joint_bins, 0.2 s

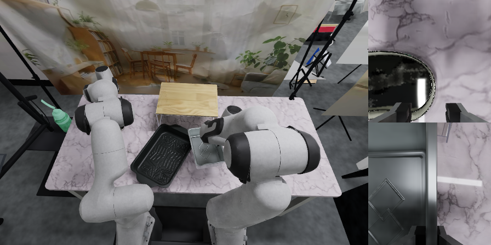R joints 12 -5 -8 -160 13 152 25, 368 -190 145, -4 11 -99, 21 -97 -12, 3. L joints 12 51 9 -80 -9 130 -28, 685 462 86, -2 0 -100, 99 12 -2, 34. Camera -180 -26 1122, 57 2 -82, 4 -100 0

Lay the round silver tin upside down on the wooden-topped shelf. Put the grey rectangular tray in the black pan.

128 128 128 129 129 127 129 0 128 128 128 128 128 128 128 119
